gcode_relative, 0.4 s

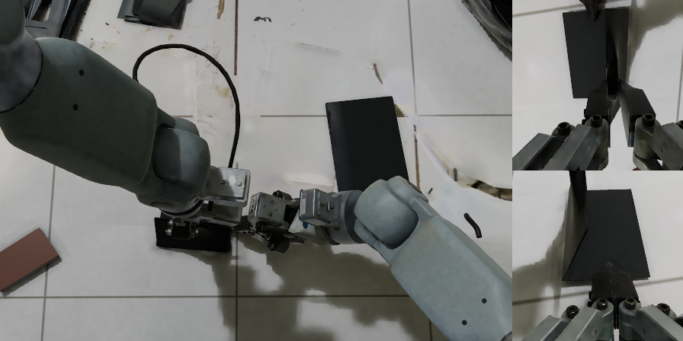R 340 74 17, 4 76 -65, 100 -5 0, 0. L 326 128 95, -1 0 -100, -100 4 1, 9. Camera 102 18 1187, 27 2 -96, 6 -100 0

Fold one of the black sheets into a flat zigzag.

T1 G91 G1 X-2.4 Y-47.3 Z16.9 A0.0 B-0.1 C0.2 S0.0
T2 G91 G1 X40.5 Y-1.3 Z-22.1 A0.0 B0.0 C0.0 S0.0
